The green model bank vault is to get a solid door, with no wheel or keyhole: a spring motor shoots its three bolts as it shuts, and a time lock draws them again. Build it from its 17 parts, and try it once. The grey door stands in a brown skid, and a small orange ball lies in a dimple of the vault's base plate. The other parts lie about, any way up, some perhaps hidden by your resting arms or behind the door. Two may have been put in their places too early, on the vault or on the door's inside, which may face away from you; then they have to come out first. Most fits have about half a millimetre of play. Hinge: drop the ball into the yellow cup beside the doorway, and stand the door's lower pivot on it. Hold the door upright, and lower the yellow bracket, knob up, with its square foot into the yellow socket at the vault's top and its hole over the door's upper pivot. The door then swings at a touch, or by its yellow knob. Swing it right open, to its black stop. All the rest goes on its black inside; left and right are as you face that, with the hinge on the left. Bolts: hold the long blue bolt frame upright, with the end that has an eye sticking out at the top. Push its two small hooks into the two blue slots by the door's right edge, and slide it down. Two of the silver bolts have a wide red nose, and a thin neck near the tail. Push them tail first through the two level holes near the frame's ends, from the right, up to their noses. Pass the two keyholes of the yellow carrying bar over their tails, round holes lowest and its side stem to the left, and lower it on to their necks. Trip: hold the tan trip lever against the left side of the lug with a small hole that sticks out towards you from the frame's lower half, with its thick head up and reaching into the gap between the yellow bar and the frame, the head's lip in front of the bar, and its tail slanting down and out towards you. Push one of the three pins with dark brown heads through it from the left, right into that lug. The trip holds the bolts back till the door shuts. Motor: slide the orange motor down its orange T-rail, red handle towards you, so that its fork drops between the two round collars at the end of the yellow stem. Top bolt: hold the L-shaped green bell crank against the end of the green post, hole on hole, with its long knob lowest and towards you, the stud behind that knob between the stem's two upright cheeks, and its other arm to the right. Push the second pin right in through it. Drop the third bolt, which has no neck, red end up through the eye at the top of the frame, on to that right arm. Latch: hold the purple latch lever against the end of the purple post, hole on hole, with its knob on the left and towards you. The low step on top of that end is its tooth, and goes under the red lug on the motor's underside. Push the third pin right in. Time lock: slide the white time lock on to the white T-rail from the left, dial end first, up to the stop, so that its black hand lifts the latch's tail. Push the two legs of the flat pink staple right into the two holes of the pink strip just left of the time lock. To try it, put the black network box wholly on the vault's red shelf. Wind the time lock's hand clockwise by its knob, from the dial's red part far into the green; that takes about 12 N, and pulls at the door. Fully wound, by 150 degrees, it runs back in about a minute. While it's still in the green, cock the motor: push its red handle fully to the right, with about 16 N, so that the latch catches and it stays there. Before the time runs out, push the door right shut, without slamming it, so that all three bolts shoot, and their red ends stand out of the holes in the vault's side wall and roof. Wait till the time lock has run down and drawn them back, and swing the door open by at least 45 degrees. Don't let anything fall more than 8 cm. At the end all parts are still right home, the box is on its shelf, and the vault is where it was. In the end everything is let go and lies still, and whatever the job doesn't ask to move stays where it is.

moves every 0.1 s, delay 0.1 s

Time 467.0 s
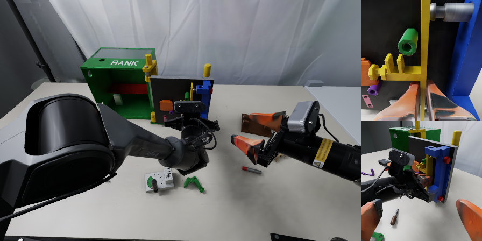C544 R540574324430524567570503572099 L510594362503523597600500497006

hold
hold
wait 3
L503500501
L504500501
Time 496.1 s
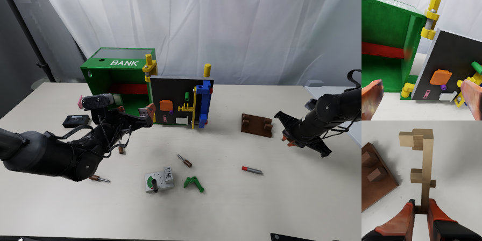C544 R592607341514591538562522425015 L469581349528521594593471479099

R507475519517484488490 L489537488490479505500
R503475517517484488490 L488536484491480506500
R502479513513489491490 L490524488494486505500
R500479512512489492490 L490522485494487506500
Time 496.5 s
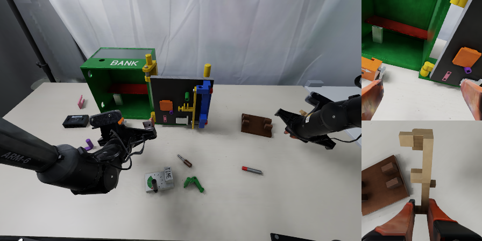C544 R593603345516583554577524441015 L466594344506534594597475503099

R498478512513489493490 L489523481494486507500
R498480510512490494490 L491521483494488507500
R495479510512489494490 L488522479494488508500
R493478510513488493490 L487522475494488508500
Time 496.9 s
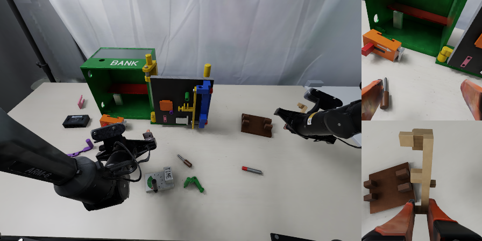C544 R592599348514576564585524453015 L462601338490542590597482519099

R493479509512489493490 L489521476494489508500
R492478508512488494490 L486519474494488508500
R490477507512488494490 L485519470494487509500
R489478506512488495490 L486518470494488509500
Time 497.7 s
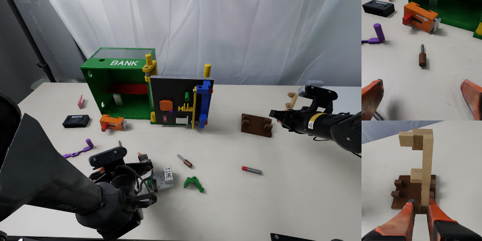C544 R583591350500560580597521485015 L455613323466551579592498540099

R470474496515479494490
R468474493515479495490 L500498501
R466476489514479495490 L500498501
R464477487514478496490
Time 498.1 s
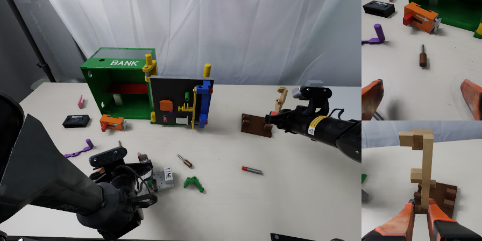C544 R573585348483549585598516511015 L455613323466550580592498540099

R463478483514478497490
R463479481514478498490
R463480477513478499490
R463481475512478499490
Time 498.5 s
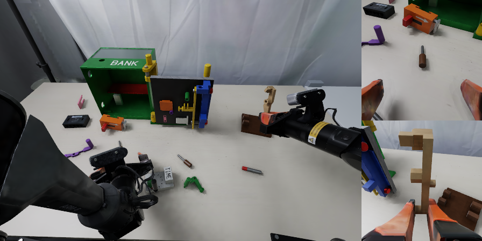C544 R559580341460538584592511539015 L455612323466549580592498540099

R474484482509484499490
R476486481508485500490
R477487480508486500490
R477487478508486501490
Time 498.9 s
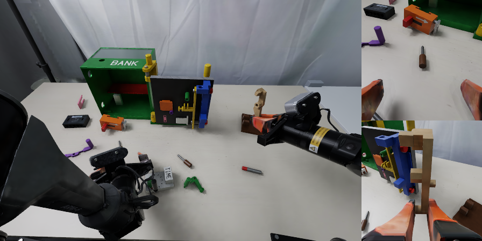C544 R551578335447533578584508554015 L455612323466549580592499540099

R480488480507488501490
R484489483506490501490
R488491487506492501490
R491492489505494501490
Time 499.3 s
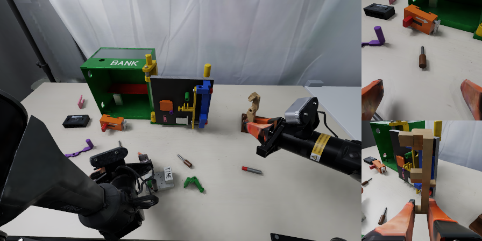C544 R544576328436528571575506565015 L455612323466549580592499540099

R493492491505495500490
R494492492504495500490
R494492493504496501490
R494492493503496501490
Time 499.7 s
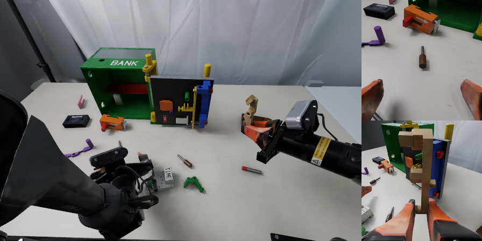C544 R542575326433527569572504569015 L455612323466549580592499540099

R494493493503496501490
R496493495503497501490
R498494497503498501490
R499494499
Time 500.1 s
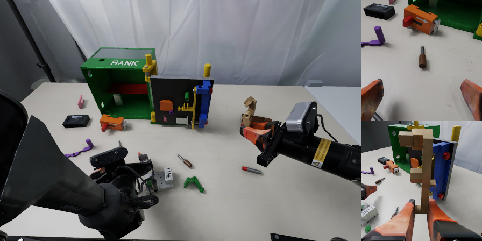C544 R540575324430526567570504572015 L455612323466549580592499540099

R500494500
R500495500
R500495500
R500495500
R500495500
R500495500
R500495500
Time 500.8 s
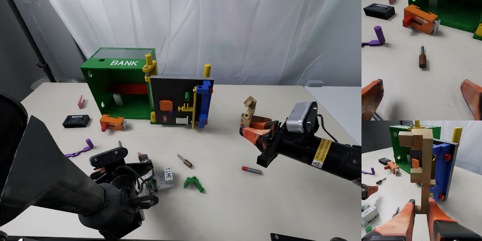C544 R540574324430525566569504572015 L455612323466549580592499540099

R500496500
R501497500
R501498500
hold
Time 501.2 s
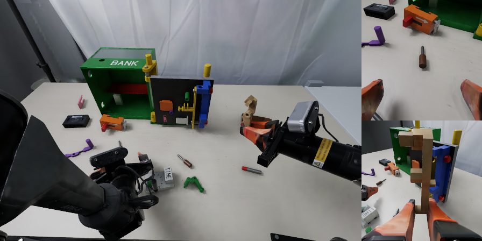C544 R540574324430524567569503572015 L455612323466549580592499540099

hold
hold
L496505509499500500460
L492509516499500500460
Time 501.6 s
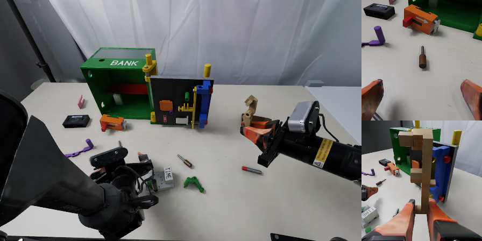C544 R540574324430524567569503572015 L455612324465549580591499540086

L493508515499500499460
L496509515499501498465
L497510514499501498478
L497511514499501498492
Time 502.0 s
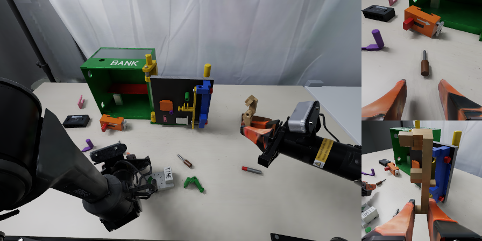C544 R540573324429524567569503572015 L452614328464548580591501541036

L499508509
L500507508498500497500
L500507507498500497500
L499507508
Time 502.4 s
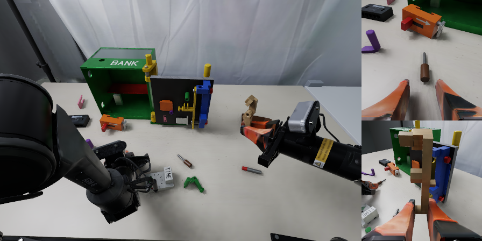C544 R540573324429524567569503572015 L451616332465548580591500540032

L499507507
L499507507
L499507507
L500506505
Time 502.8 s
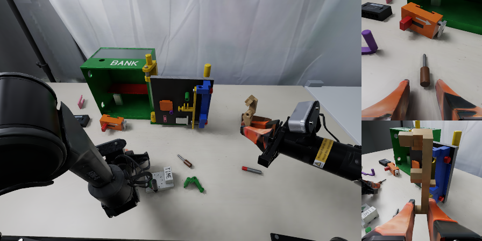C544 R540573324429524567569503572015 L450618334465549580591500540032

L501504503
L502503501
L501503500
L501503500
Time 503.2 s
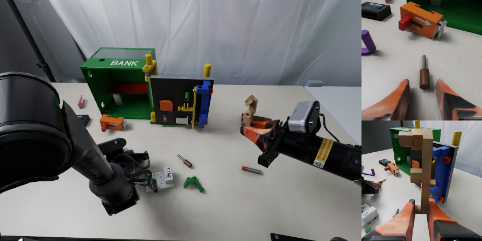C544 R540573324429524567569503572015 L450618335465549580592500540032

L501503500
L501503500
L501503500
L501503500
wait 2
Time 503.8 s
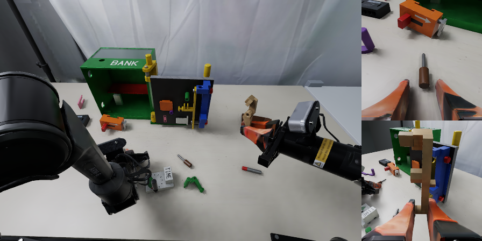C544 R540573324429524567569503572015 L450619335466550579592499540032

L500500500500500500469
L500500500500500500469
L500500500500500500484
L500500500500500500488
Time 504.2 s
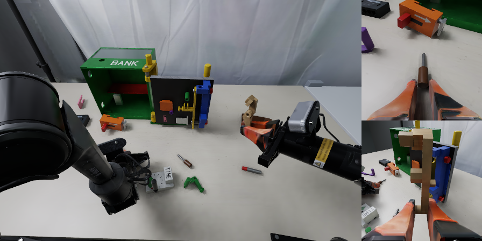C544 R540573324429524567569503572015 L450619335466550579592499540013

L500500500500500500488
L500500500500500500488
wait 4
L502483501501501498490
L503465503502502496490
L508459508505505491490
L511463511508507488490
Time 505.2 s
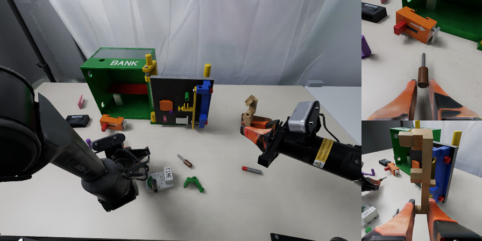C544 R540573324429524567569503572015 L453610337471550582592492538013

L514469512509509485490
L519470513511511483490
L521468513511512482490
L522467512511512481490
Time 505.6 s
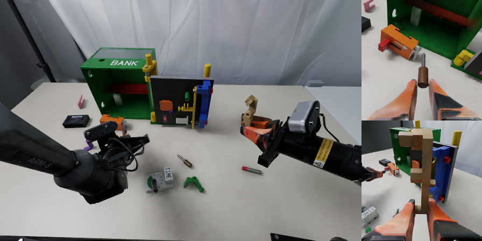C544 R540573324429524567569503572015 L458601341488544589592472526013

L522465510511512482490
L523464508510513482490
L523463505510514483490
L523463503509515483490
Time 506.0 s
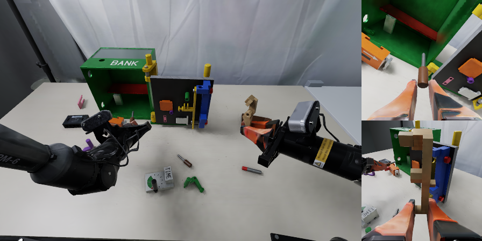C544 R540573324429524567569502572015 L464591344506535593588454512013

L523463500509515483490
L523463497508516483490
L524462493508517484490
L524462490507518485490
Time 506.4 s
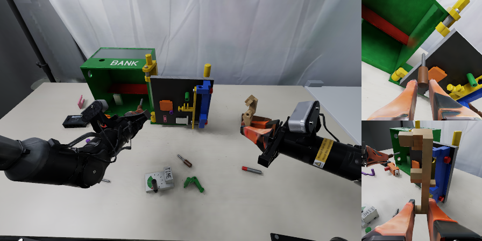C544 R540573324429524567569502572015 L473579345530522593576435491013

L523463486506519486490
L523464482506520486490
L523468477504521488490
L522470474503522489490
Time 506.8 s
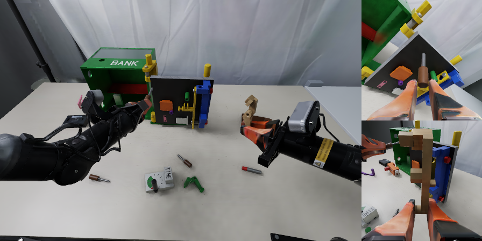C544 R540573324429524567569502572015 L480568340552511585561425473013

L521473470502523490490
L521476466501523492490
L519481462499524494490
L517484459499524496490
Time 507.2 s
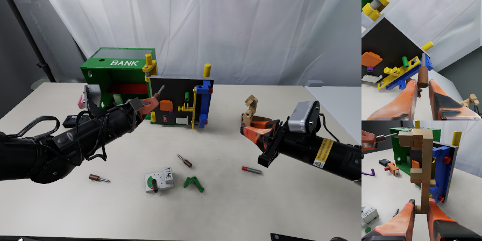C544 R540573324429524567569502572015 L486561331572506569545420461013

L515492456497524499490
L513498454495524501490
L508503457494521503490
L505506462494518504490
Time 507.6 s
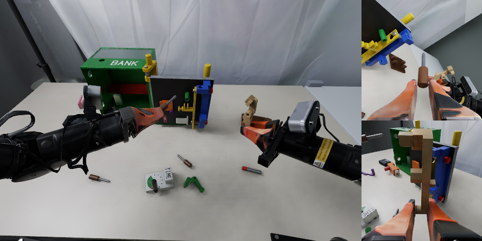C544 R540573324429524567569502572015 L490561320585510551536418456013

L503506468495515505490
L502502479497510503490
L501502483498508502490
L500501485498506502490
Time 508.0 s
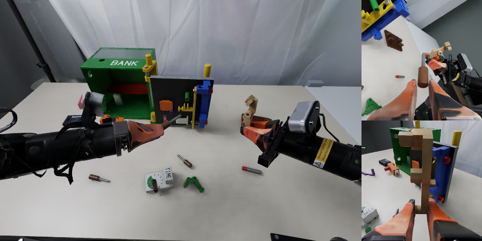C544 R540573324429524567569502572015 L491565310591519537535417457013

L500501486498506501490
L500501487498505501490
L500501488499505501490
L500500489499504501490
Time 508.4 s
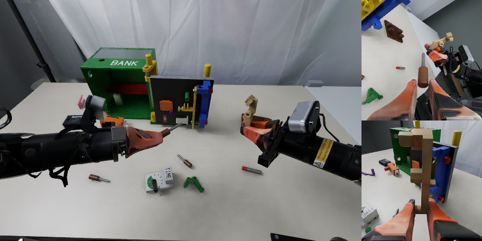C544 R540573324429524567569502572015 L491566307592523532536416458013

L500500489499504501490
L499500489499504501490
L500500492500503500490
L500498494
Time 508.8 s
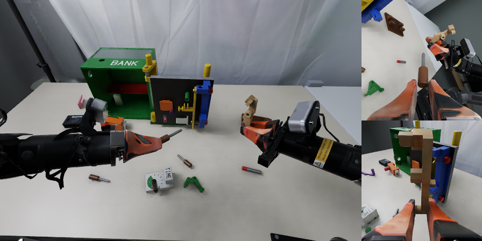C544 R540573324429524567569502572015 L490568305592527528537417459013

L501496496
L501495496
L501495496
L501496497
L501496497
L501496497
L501496497
L501496497
L501496497
L501496497
L501496497
L501496497
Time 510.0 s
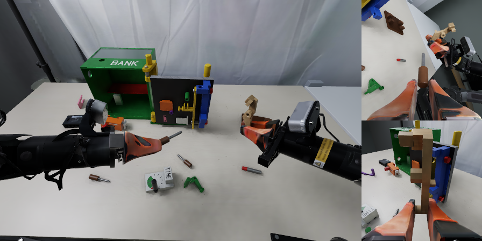C544 R540573324429524567569502572015 L490568304593526527536416459013

L500497498
L500498499
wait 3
R501489511505503499490 L497500505505499502490
R502477521510505499490 L493501511510499503490
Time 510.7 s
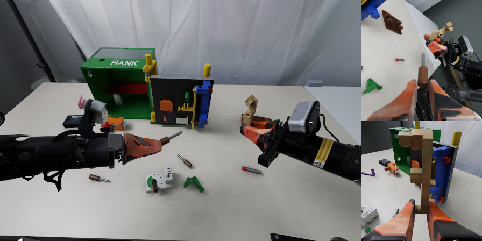C544 R540573324430523567570502572015 L490567304593526527535417457013

R503470527513507499490 L491501514513498504490
R502467528513509501490 L490502515514498505490
R501466528513509503490 L490504515514498506490
R500464528512510504490 L489504516514497506490
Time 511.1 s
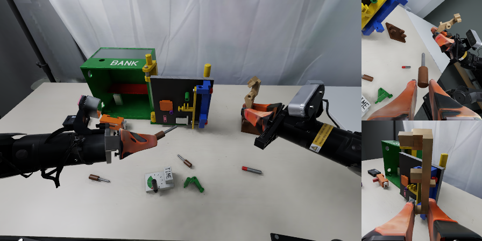C544 R540562333435512575575493566015 L487567308591525533540426446013

R498463528511511507490 L488505516514497507490
R496465528510512510490 L486505518515497507490
R497472522507511509490 L488506516512497506490
R497481522503512511490 L486506517514496507490
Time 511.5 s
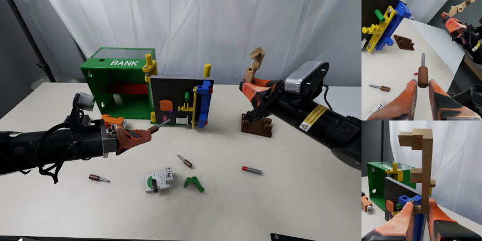C544 R539549341443495582582491556015 L483568313588526540547440435013

R494488523500513513490 L485505518515496508490
R492500523495515513490 L482505520517496510490
R492510522491516513490 L480506521518496511490
R491526517486516510490 L479506521518495511490
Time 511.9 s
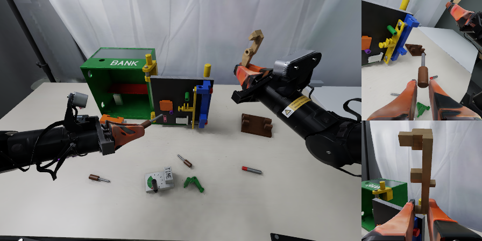C544 R536546348457488589590505544015 L477569318584526547554459427013

R489538514483516508490 L479506520518495512490
R489546507482514504490 L480506518516496511490
R489550503482513501490 L481506516515496511490
R490544500484510499490 L484506513511497509490
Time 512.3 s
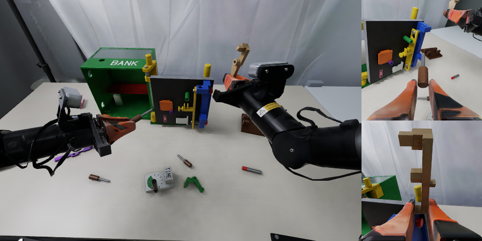C544 R532556350471500596594518529015 L472570323579526555561479423013

R490543496485508497490 L485505512510497509490
R489544493485508496490 L484505512510497509490
R488545491485507495490 L484505511510497509490
R488546488485507494490 L489505508506497506490
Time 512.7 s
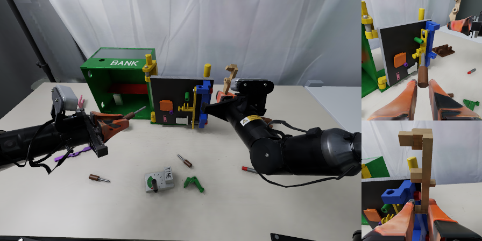C544 R529571348483517597597519514015 L466571327574527561564499423013

R489547486485506493490 L494504505502498502490
R489547485485506492490 L497503503
R488547484485506491490 L498503502
R486546483486505491490 L499502502
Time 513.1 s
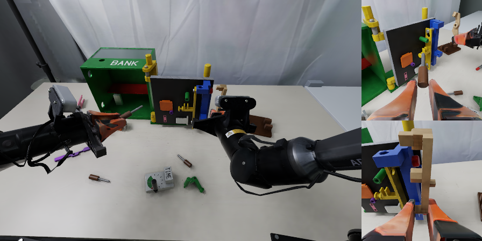C544 R526584344493532594599514503015 L465571328573527563564503424013

R485546482486505491490 L499502502
R489534486490503493490 L499502502
R485533490491502494490 L499502502
R481532492492501494490 L499502502
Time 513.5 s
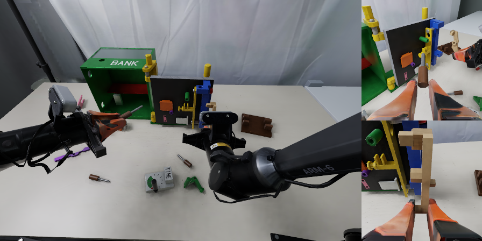C544 R522595340501543590600507496015 L465572328573527563565503424013

R478532493493501494490 L499502502
R481528493494501495490
R486522500495500496490
R490516505497500497490
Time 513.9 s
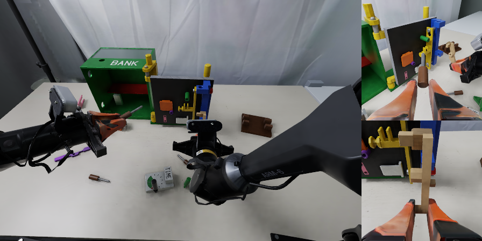C544 R516603339505548588600502493015 L464572328573527563565502424013

R492513507
R495512507
R497511505
R498509506
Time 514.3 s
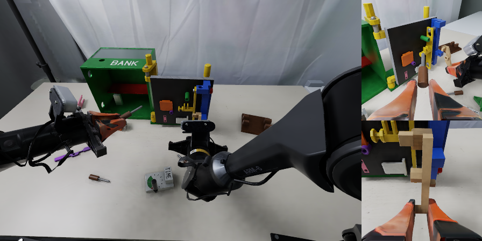C544 R515605341506548588600502492015 L464572328573527563565502424013

R498508506
R498507507
R498507506498498499490
R498507504498498499490
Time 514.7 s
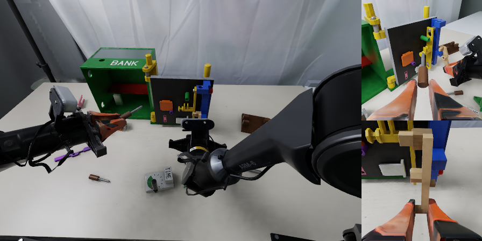C544 R515606344506548587600502492015 L464572328573527563565502424013

R497506501498498499490
R497506499499498498490
R497506499499498498490
R498506499499498498490
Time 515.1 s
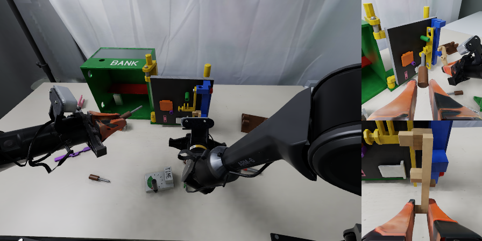C544 R515606345506548587600502492015 L464572328573527563565502424013

R498505499499498498490
R498505499499498499490
R498505499
R498505499
R499505498499498498490
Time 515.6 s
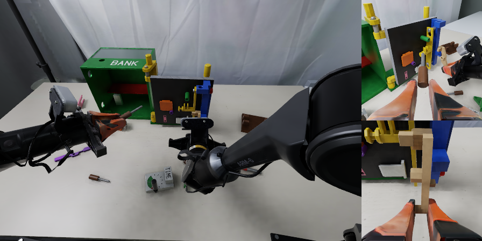C544 R514606345506548587600502492015 L464572328573527563565502424013

R499505498
R499504498
R499504498
R499504498
R499504498
R499504498
R499504498
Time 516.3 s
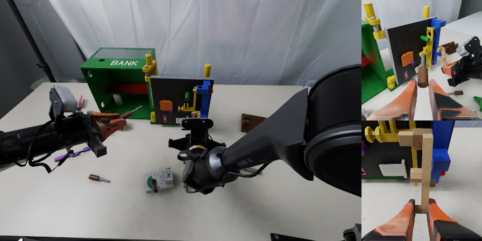C544 R514606345506548587600501493015 L464572328573527563565502424013

R499503499
R499502499
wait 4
R501502500498498500490
R503503500496498499490
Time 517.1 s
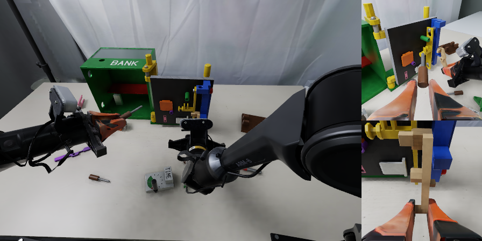C544 R514607345505549587600501494015 L464572328573527563565502424013

R503502504497498499490
R504499507
R504496506
R503495507
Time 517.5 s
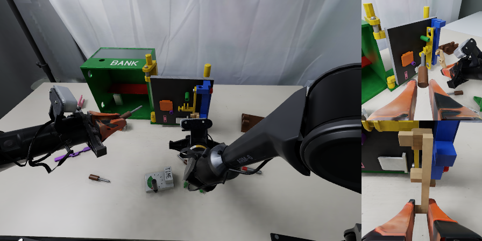C544 R515609346504552585600499496015 L464572328573527563565502424013

R502495509
R501495508
R501495508
R502495507
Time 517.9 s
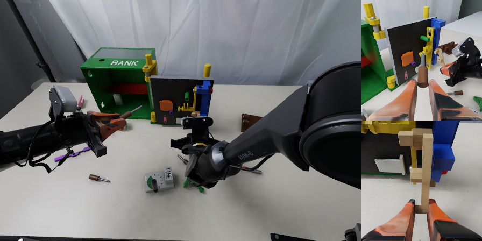C544 R515609347504552585600499496015 L464572328573527563565502424013

R502496506
R501496505
R500496503
R500496503
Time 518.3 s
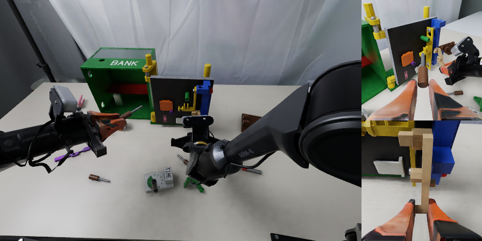C544 R516609348504552585600499496015 L464572328573527563565502424013

R500496503
R500496503
R500496503
R500496503
R500496503
R500497502
R500498501
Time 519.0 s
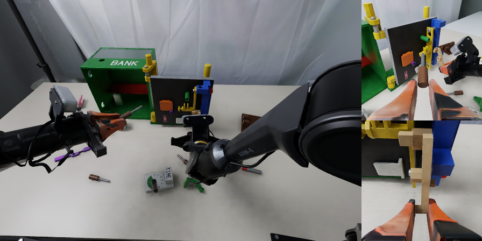C544 R516608348504552585600499496015 L464572328573527563565502424013

R500498500
R500498501
R500498500
R500498500
R500498501
R500498501
R500498500
R500498500
R500498500
R500497502
R501496503
R501496506
R500496508
R499496508
